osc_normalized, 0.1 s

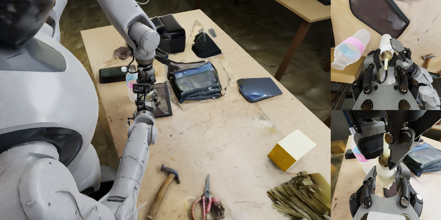R 332 251 121, 37 92 -10, 93 -37 0, 51. L 330 245 165, 0 0 -100, 41 -91 0, 30. Camera 173 -413 831, 22 59 -78, 94 -34 0

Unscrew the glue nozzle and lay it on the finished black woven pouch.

[0.000, 0.000, 0.000, 0.000, 0.000, 0.000, 0.43, -0.003, 0.002, 0.007, 0.000, 0.000, 0.203, 0.73]
